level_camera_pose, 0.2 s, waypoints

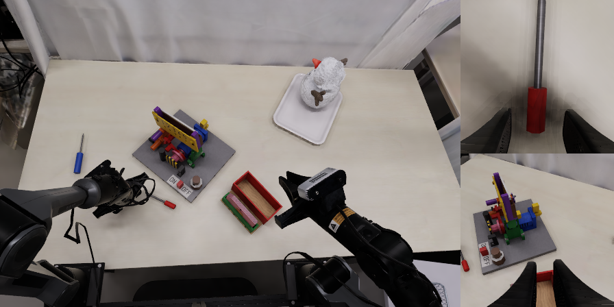R 180 550 195, -46 54 71, 84 -1 54, 13. L -216 838 226, -11 98 16, 72 -3 70, 40. Camera 859, 10 91 41, 99 -11 0
R545638299454554571584499554013 L446709306489598516572497570040

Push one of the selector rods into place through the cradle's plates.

R545638299454554571584499554012 L445711307489598516572497570039
